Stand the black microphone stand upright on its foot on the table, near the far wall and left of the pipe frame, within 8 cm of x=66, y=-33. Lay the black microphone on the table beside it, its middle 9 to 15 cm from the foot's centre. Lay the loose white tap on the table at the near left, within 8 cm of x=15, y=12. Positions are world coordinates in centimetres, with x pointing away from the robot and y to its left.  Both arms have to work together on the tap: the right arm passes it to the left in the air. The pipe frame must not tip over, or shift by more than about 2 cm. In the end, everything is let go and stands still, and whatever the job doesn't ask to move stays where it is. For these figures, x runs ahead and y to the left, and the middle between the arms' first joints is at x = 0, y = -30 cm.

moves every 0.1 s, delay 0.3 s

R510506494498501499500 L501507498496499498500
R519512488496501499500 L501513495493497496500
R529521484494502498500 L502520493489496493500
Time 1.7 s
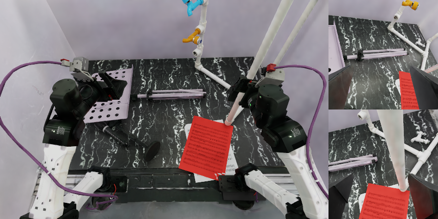C559 R568649362504525597598518491087 L454640367534516593588461474086

R534526483493502497500 L502525491486495491500
R532528484493500496500 L500527490484494490500
R518521490494497496500 L500519492488495492500
R515521497494496497500 L500518490489494492500
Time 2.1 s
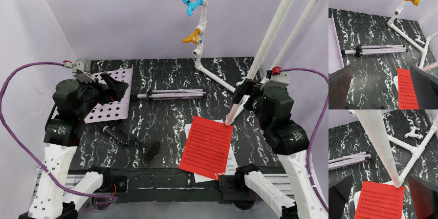C559 R575653359509529595597518486087 L455644366534521592587457477086

R516520503495495497500 L501518489488494492500
R527524505495498498500 L501522488487493491500
R519516506497498498500 L499517491489494493500
R515512515499495498500 L499519491489494493500
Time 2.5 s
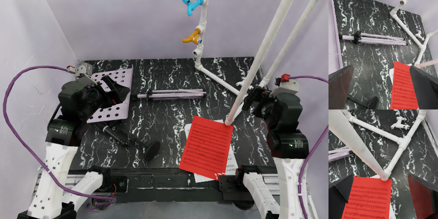C559 R585661356514536592597515480087 L456651364532531590585449488086

R515510524499493499500 L500519490488494492500
R524514529499495499500 L502523489486493491500
R520510524500496499500 L501518490489495493500
R515509528500495499486 L501518490489494492487
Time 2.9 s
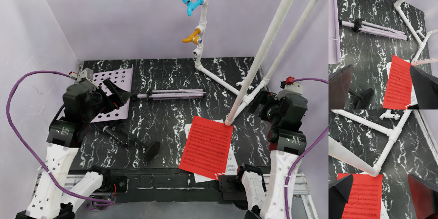C559 R593669357516543589596515475087 L456657362530540587582443498086

R514505531501494499486 L500519490489493492487
R519506537501496499490 L501522488487493491491
R517502530502497499500 L501516490490494493500
R515502532502497499486 L501517491489494493488
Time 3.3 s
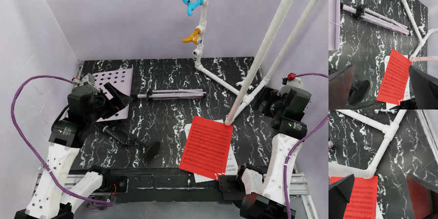C559 R599677364514550585595517475078 L457663359529548583578438509078

R514498534503497498486 L502518490488493492488
R516498541503497498490 L502523489486493492491
R513493535504497498500 L502518490489494493500
R512489538505497497485 L501518490489494493488
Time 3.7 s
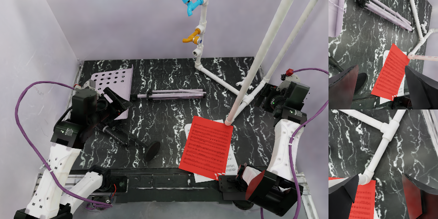C559 R603685372510557581595519475064 L457669357528555579573435520066

R510485541506498497486 L502519489488494493488
R511487550505498497490 L503522487486493492491
R508488541505498498500 L503517489489495493500
R507492540504499498500 L504518489489494493500
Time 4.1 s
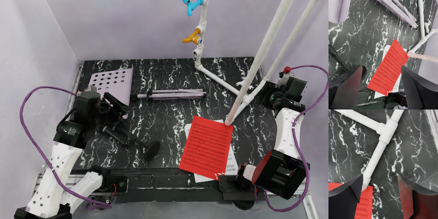C559 R607693380507563577594521474050 L458675354527563573568434532055

R507490542504501498500 L504519488488494492500
R507491551504501498500 L505522487486493491500
R506490543505501498500 L503516489489495493500
R506493541504502498500 L504516488488495492500
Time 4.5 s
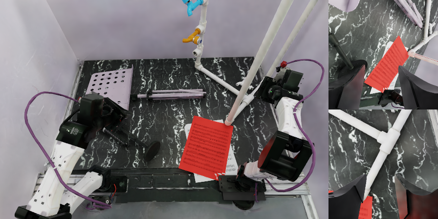C559 R609697389504566575595522476045 L458681352526569567562435543050

R505492542503503498500 L505517487487495492500
R505492552503503498500 L506523485485494491500
R504492542503502498500 L506518487488495493500
R504496539502503499500 L506518487487495492500
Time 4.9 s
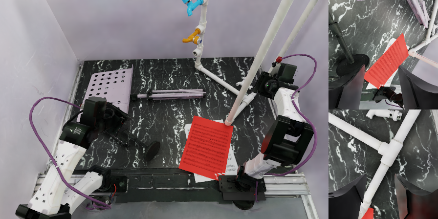C559 R609702400503569572594522475045 L459687350527575561556437553050

R505497540502504499500 L506517488487494492500
R505498549502504499500 L507522486485494491500
R502498538501503500500 L505517487487495493500
R503502535500504500500 L505517487487495492500
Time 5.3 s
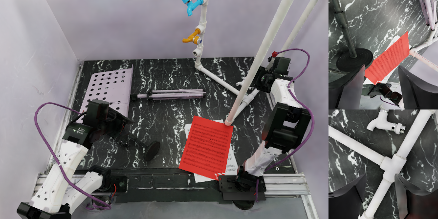C559 R610706411503571570594522473045 L459692347528580554549440563050

R504502535499505501500 L506517487486494492500
R505502544500506501500 L507522484484494491500
R503501535500505500500 L505517487487495492500
R503505531499506501500 L506517487487494492500
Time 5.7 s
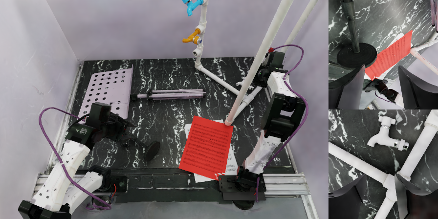C559 R611711422504573568593522470045 L461698344530583546543445572050

R505506531499507502500 L505518488486493492500
R508503539500508502500 L506520487485493492500
R506503533500507502500 L505516489487494492500
R504504525499506502500 L506515490487494492500
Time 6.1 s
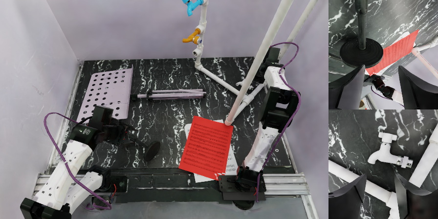C559 R612717432505575565591523466045 L462704341533586538536451579050

R503501519500506502500 L506514491487493492500
R504497519501506501500 L506515491488494492500
R504495518501505501500 L506513492489494492500
R503495515501505500500 L505509494492495493500
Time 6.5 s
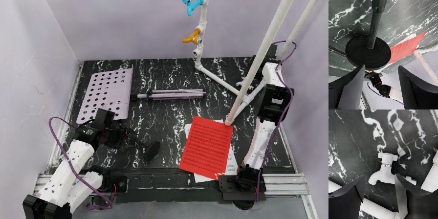C559 R615722441507577564588525460045 L463710338536589529529460587050

R501493510501503500500 L505506496493495494500
R500491505 L505506496493496494500
R499488505 L505506496493496494500
R500486507503501498500 L504507495492496494500
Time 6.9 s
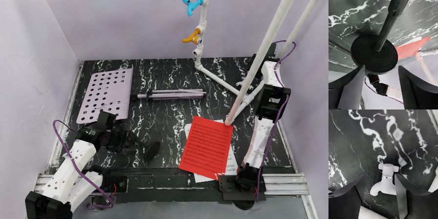C559 R616725445508577563586527456045 L464714335538590522524467591050

R500487507503501498500 L504507495493496494500
R500487507503501498500 L504504496494497495500
R500487507503501498500 L503502497496497496500
R500487507503501498500 L503499499497498497500
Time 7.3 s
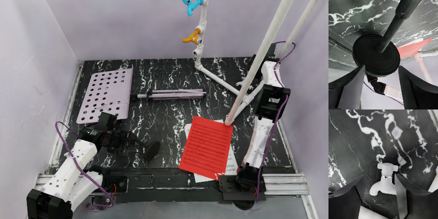C559 R616725445508578562585527455045 L464717334540590519520472594050

R500487507503501498500 L503499499498498497500
R499488506503501498500 L502499498498499497500
R499493504 L502499498498499497500
R499497501 L502499497497499498500
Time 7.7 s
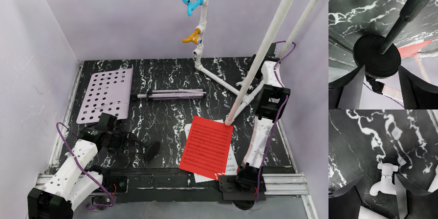C559 R616724445508578562585527455045 L465718334541590517518473595050

R501498501 L502500498497499498500
R501498500 L502499498498499498500
R501498500 L502499498498499498500
R501498500 L502499498498499498500
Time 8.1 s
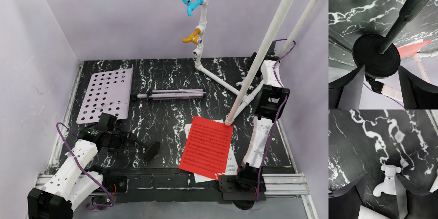C559 R616723446509577563586526455045 L465717334541589517518473595050

R501498501 L502499498498499498500
R501498501 L502499498498500498500
R501498500 L502499498
R501498501 L502499498
R501498501 L502499498
R501498501 L502499498498499498500
R501498500 L502499498
R501498501 L501499498
R501498501 L501499498
R501498501 L501499498
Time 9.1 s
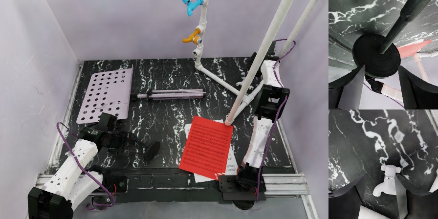C559 R616723446510577563585526455045 L465718334542589517518474595050

R501498500 L501500498
R501498500 L501500498
R501498501 L501500498
R501498500 L501500498
R498510496498499501500 L506508503503505499500
R496522492495498502500 L511517508508510499500
R495534492493498503500 L515522512512514499500
R494544491492498503500 L516520514516516499500
R494544491493498503500 L513510515516513499500
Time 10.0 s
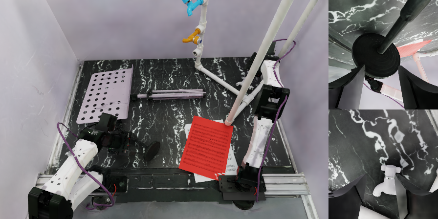C559 R616723446510577563585526455045 L465719334542589517518474595050

R495540492494498503500 L513508516518514499500
R495530495497498502500 L513507515518514499500
R496520499 L511509512515513500500
R496517498 L510508511514512500500
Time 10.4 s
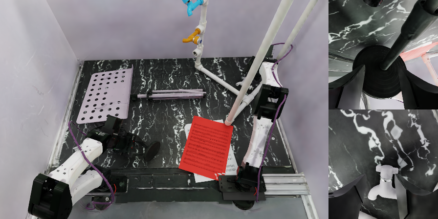C559 R615730445508580559585525454045 L469726336544588518528468591050

R496514498 L509506511514511500500
R496513497 L509505510513510500500
R495512497498498502500 L508505509512510500500
R495513496498498502500 L507504508511509500500
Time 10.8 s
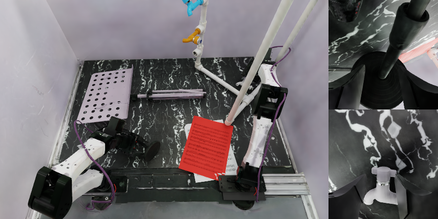C559 R615734445508580559585525454045 L472730338547586522536459584050

R495513496498498502500 L507504508511509500500
R495512496498498502500 L507504507510509500500
R495513496498498502500 L506503506509508500500
R495513496498498502500 L505501505507506500500
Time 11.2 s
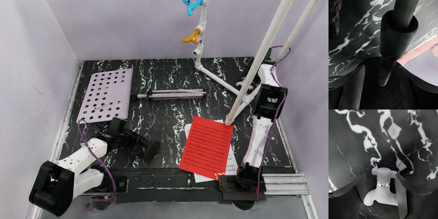C559 R615734445508580559585525454045 L473732339549584525542453578050

R495513496498498502500 L504498503506505500500
R495513496498498502500 L503498502505504500500
R495513496498498502500 L503498501504503500500
R496512496498498502500 L502498501504503500500
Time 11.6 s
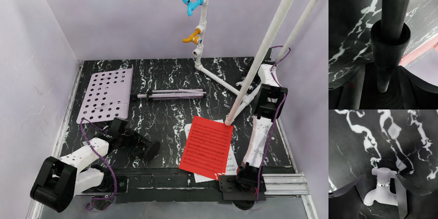C559 R615734445508580559585525454045 L475733341550583526545449574050

R497509497 L502499501504503500500
R498505498 L502499501504503500500
R498505498 L502498501504503500500
R498505498 L502498501503503500500
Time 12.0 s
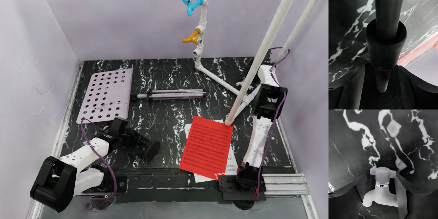C559 R615735444508581558585525454045 L475733341550582527545449573050

R499505498 L502498501503503500500
R499506498 L502498501503503500500
R499505498 L502498501503503500500
R499505498 L502498501503503500500
R499505498 L502498501503503500500
R499505498 L502498502503502500500
R499505498 L501498502503502500500
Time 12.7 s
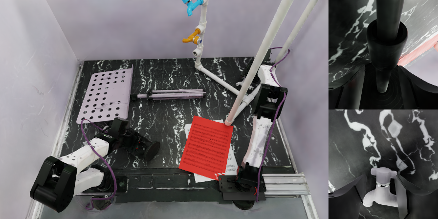C559 R615735445507581559585526454045 L475733341550582527545449573050

R498505498 L501498501
R499505498
R499505498
R498505498
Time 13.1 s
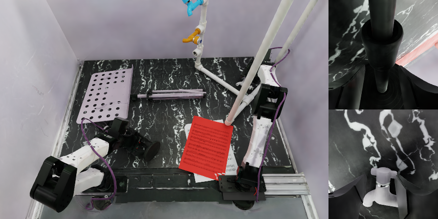C559 R615735445507581559585526454045 L475733341551582527547447571050

R499505498
R499505498
R499505498
R499505498
R499505497
R499505498
R499505498
R499505497
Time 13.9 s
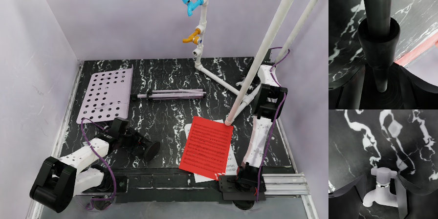C559 R615735445507581559585526454045 L475733341551581528547447570050

R499502495
R499499493
R498502491
R497504489
R496506488
R496509488497500500500
R496512488496500501500
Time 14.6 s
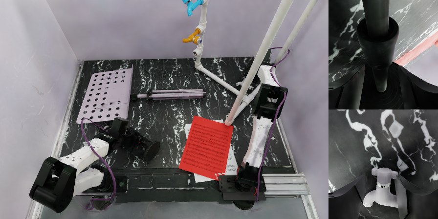C559 R615735445507580560585526455045 L475733341551581528547446570050

R496515489495500501500
R496514489495500501500
R496514489494500501500
R496515488494500501500
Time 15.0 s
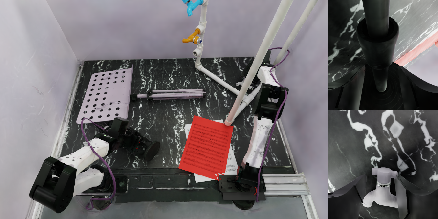C559 R615735445507578562586527456045 L475733341551581528547446570050

R496515488494500501500
R496514488494500501500
R496514489494500501500
R496514488494500501500
R496514488494500501500
R498498490494500501500
R499481492494500501500
R498479490494500501507
R498478490496500501507
R499487492499500500505
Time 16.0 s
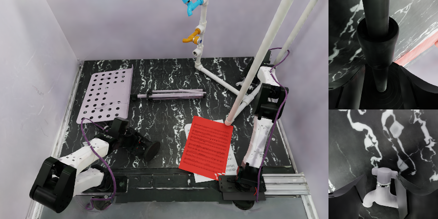C559 R614735444507579561586527456045 L475733341551581528547446570050

R500492496
R501492498
R501496499
R501499499
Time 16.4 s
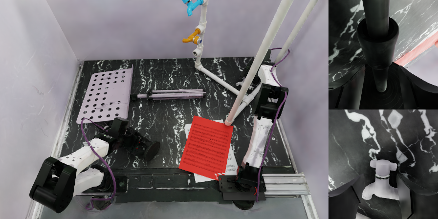C559 R613735442505582557585526455052 L475733341551581528547446570050

R501502498
R500505498
R500506496
R500509496
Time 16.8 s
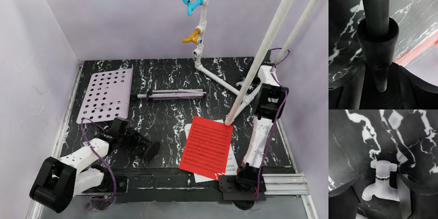C559 R614735442506581558585526455052 L475733341551581528547446570050

R500512495
R499513494
R499513493497501500500
R499513492496501500500
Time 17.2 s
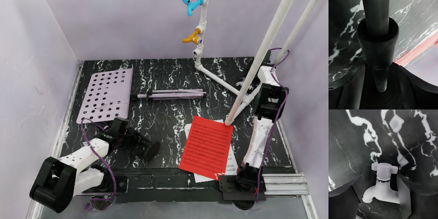C559 R614735443506580560586527456052 L475733341551581528547446570050

R499514491495501500500
R499514490495501500500
R498514490495501501500
R498513491495501501500
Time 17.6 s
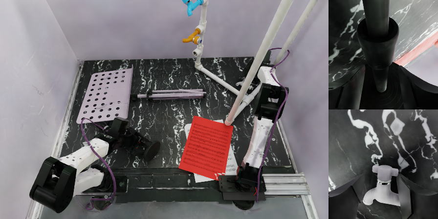C559 R614735444507579562586527456052 L475733341551581528547446570050

R498514490495501501500
R499513490495501500500
R500495491495501500500
R501477491495501501500
R501470491495501501500
R502464494497501500500
R503471498
R503483498
R503493499
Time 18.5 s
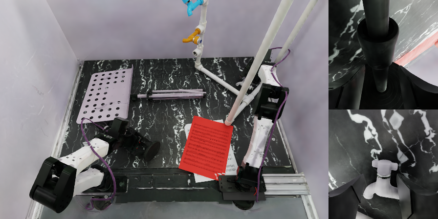C559 R613733442506581558585526455052 L475733341551581528547446570050

R503497500
R503501500
R503501501
R504498503
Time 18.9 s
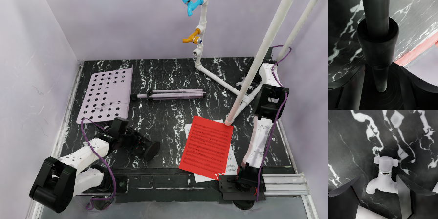C559 R613731442505582557585526455052 L475733341551581528547446570050

R505496505503501498500
R504499504503501498500
R504500503
R504501502
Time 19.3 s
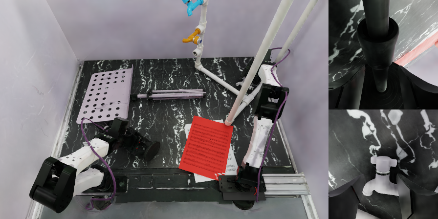C559 R613734441505582556585526455052 L475733341551581528547446570050

R504499502
R503499501
R503499500
R503500499
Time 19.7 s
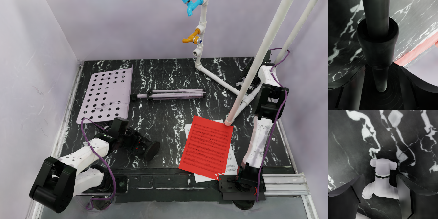C559 R613735442505582558585526455052 L475733341551581528547446570050

R503500498
R503500498
R502500498
R503500498
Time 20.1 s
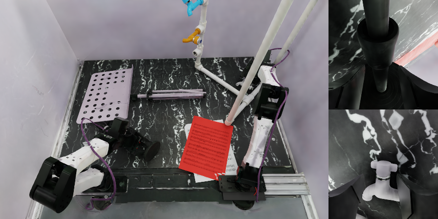C559 R613735442506581558585526455052 L475733341551581528547446570050

R503500497
R503502498
R503505499
R503505498499501499460 L500500500500500500460
R503504498499501499460 L500500500500500500460
R503503498499501499460 L500500501500500500461
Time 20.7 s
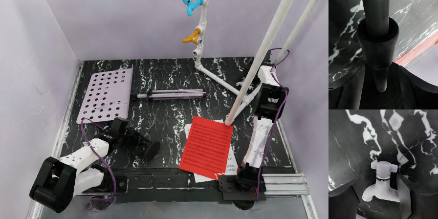C559 R614735443506581559586526455052 L475733341551581528547446570050

R503501499499501499480 L500500501500500500485
R503501499499501499480 L500500501500500499485
R503501499499501499480 L500500501500500499485
R503487499 L510493500501500498490
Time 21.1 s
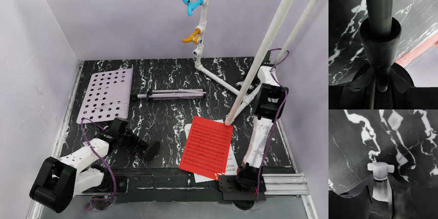C559 R614736442506581558585526455021 L475733341551582528547447570015

R503474499 L521486499502501497490
R500457496502495498490 L539472499505501493490
R498440494505490496490 L552458502508500489490
R495434485509488495490 L556451508511499484490
R493424478512488495490 L557445516514498480490
R495427483513491496490 L544450523513496481490
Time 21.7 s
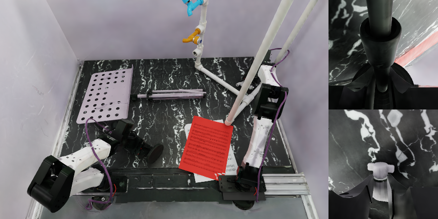C559 R613736441505583556586525456021 L481733336551582524552448568015

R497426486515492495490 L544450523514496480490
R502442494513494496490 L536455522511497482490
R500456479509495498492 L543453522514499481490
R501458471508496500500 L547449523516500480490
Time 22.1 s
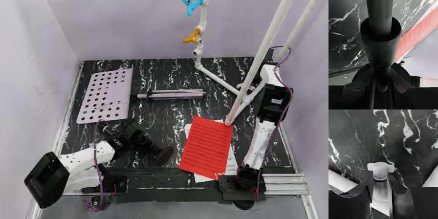C559 R609726434499582558591525466015 L492727334558577527551440562015

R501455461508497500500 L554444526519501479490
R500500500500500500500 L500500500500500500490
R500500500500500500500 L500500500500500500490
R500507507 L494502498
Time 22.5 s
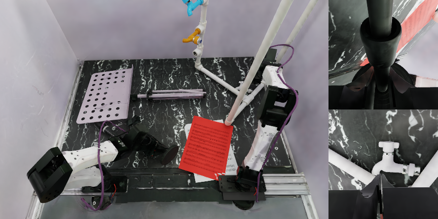C559 R607721427495581559592527471000 L499725334562572531548434557015

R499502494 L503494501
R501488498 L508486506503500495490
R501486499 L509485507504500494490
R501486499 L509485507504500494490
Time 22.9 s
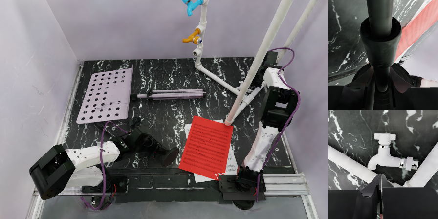C559 R607724425494582557592527471000 L498728333559575529551437558015

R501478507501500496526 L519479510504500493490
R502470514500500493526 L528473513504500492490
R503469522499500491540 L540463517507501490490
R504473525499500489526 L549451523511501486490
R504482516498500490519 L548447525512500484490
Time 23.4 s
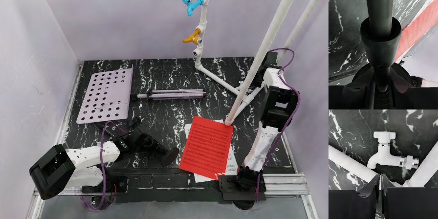C559 R607723425494582556592527471014 L498729332558576529552438558015

R506497508496501490505 L544445528517500482490
R507504507496501490500 L540444529522501480490
R507508507497501490500 L535444535527502481490
R507510507499501491500 L533443540532503482490
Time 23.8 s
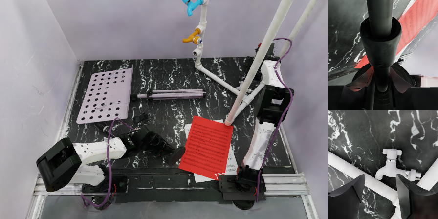C559 R606719433498583556594521473050 L506725334561574530554435553015

R506506505501501493500 L529442548535502484490
R507501505503501494500 L526441553537502485490
R507498504504501495500 L522444547530500485490
R506496503503501496500 L519440552531499486490
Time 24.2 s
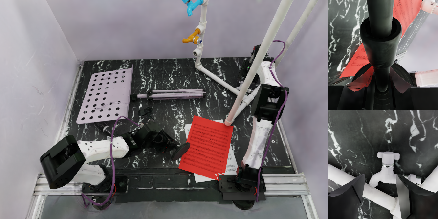C559 R606727434503586551595514472050 L511721339566565538552424540015

R505491503503501496500 L518442540525499486490
R505487505504501496500 L517440546527499487490
R505488504503501496500 L516442540524499487490
R505488503503501497500 L513440548527498488490
